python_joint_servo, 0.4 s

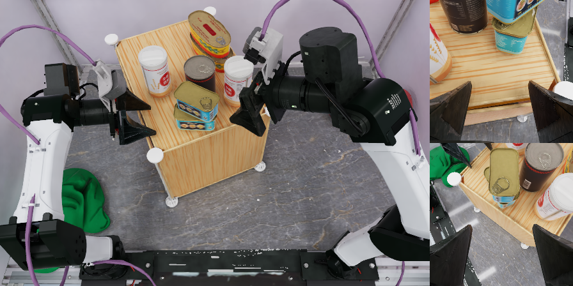R joints 42 85 125 -66 -17 -9, 229 -37 454, 44 80 -42, 88 -48 0, 74. L joints 6 78 85 -66 73 57, 280 181 331, 25 -93 -25, -96 -27 2, 72. Camera -156 1 961, 50 3 -86, 1 -100 -3
right.servo_j([0.740, 1.489, 2.186, -1.145, -0.298, -0.150])
right.gripper.move(0.074)
left.servo_j([0.099, 1.354, 1.480, -1.147, 1.270, 0.990])
left.gripper.move(0.072)

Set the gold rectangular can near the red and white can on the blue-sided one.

right.servo_j([0.744, 1.507, 2.183, -1.149, -0.290, -0.145])
left.servo_j([0.106, 1.348, 1.480, -1.136, 1.347, 0.993])
